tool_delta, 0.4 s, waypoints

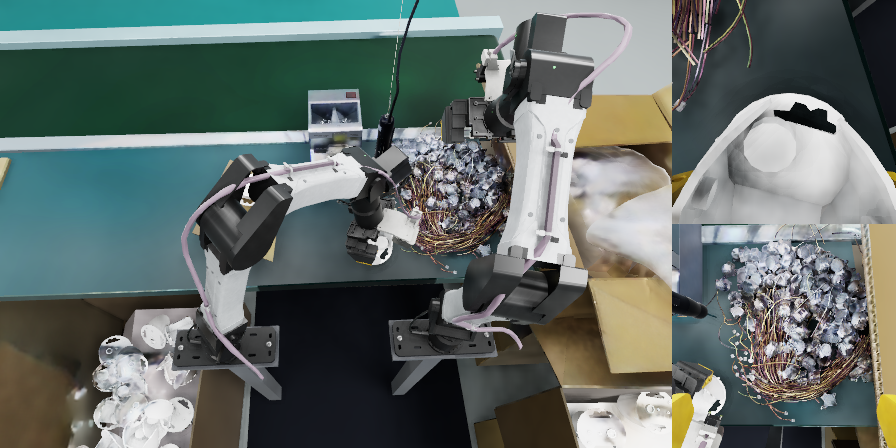R 248 544 489, -2 88 48, 100 1 3, 94. L 80 801 411, 21 98 -8, -35 0 -94, 83. Camera 865, -1 87 49, 100 1 0

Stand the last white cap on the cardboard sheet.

R500500500500500500501 L423526416516502444493
